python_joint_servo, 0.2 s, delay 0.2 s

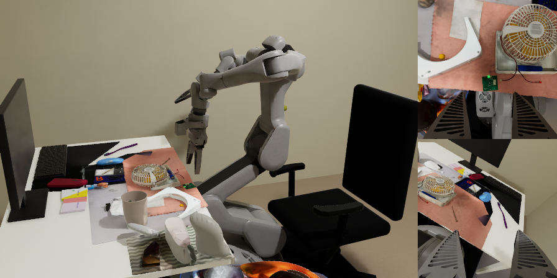R joints -138 -61 66 -168 113 -63 -55, 369 -263 227, 78 2 -63, 31 -88 36, 118. L joints -29 55 127 -112 -164 32 59, 467 194 100, 11 -3 -99, 3 -100 3, 98. Camera 962 1748 820, -32 -88 -34, -94 34 0
right.servo_j([-2.416, -1.057, 1.144, -2.935, 1.979, -1.094, -0.966])
right.gripper.move(0.118)
left.servo_j([-0.508, 0.967, 2.217, -1.950, -2.865, 0.553, 1.031])
left.gripper.move(0.098)

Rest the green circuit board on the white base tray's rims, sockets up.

left.servo_j([-0.506, 0.859, 2.276, -1.849, -2.929, 0.537, 0.983])
left.gripper.move(0.097)
